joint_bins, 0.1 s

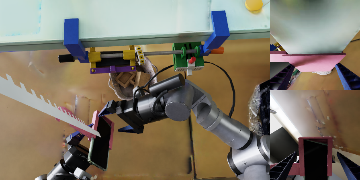R joints -55 -37 44 -98 -95 64 -15, 313 90 198, -12 76 -64, -46 -62 -64, 102. L joints -28 69 -98 -113 -112 71 -14, 276 121 198, 71 -69 15, -45 -61 -65, 94. Camera 253 2 924, 24 0 -97, 0 -100 0

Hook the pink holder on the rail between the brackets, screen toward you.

128 133 129 133 129 126 125 255 128 128 128 128 128 128 128 130
